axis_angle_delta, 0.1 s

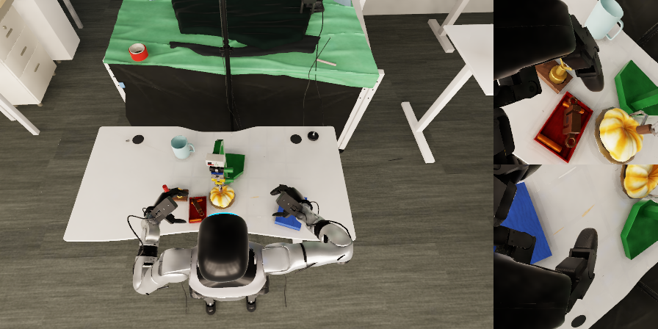R 248 -168 151, 0 77 -64, 100 0 0, 72, tips -2 38 133, -4 124 128, -44 44 62. L 251 168 150, 0 -76 -65, -100 0 0, 92, tips 7 -24 131, 7 -135 134, -33 -36 59. Camera -162 -46 1157, 50 -2 -86, -5 -100 0

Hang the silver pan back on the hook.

right position: 0.0 -0.2 0.0; rotation: -0.60 0.41 -0.68 0.4; gripper: 7.8; index: 0.0 -0.1 0.0
left position: 0.0 0.0 0.0; rotation: -0.04 -0.75 -0.66 0.1; gripper: 9.8; thumb: 0.0 -0.1 0.0
